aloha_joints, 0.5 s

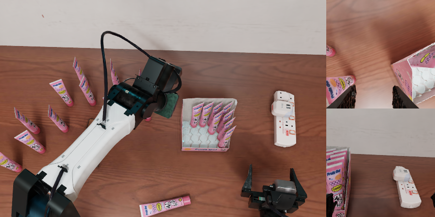R joints 4 1 1 -4 10 -7, 242 -267 196, 99 -12 -6, -11 -98 15, 96. L joints -31 111 101 -45 0 -6, 442 8 199, 49 -26 -83, -42 -91 4, 33. Camera 75 -4 878, 44 2 -90, 4 -100 0
[-0.533, 1.936, 1.755, -0.788, -0.005, -0.097, 0.35, 0.073, 0.017, 0.026, -0.070, 0.181, -0.128, 1.00]

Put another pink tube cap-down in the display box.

[-0.484, 1.929, 1.774, -0.860, -0.169, -0.357, 0.36, 0.073, 0.017, 0.026, -0.070, 0.181, -0.128, 1.00]
